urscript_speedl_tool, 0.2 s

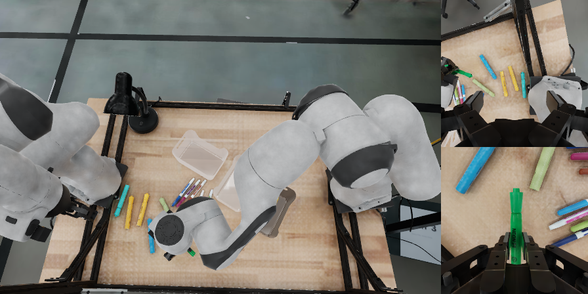R -105 983 89, -1 100 0, 64 1 76, 16. L -343 692 140, 0 100 -1, -95 0 31, 85. Camera 1043, 2 91 42, 100 -2 0

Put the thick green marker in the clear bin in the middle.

speedl(in_tool([0.001, 0.001, 0.002, 0.00, 0.00, 0.00]), a=5) # right
rq_move(254) # right
speedl(in_tool([0.000, 0.000, 0.000, 0.00, 0.00, 0.00]), a=5) # left
rq_move(0) # left
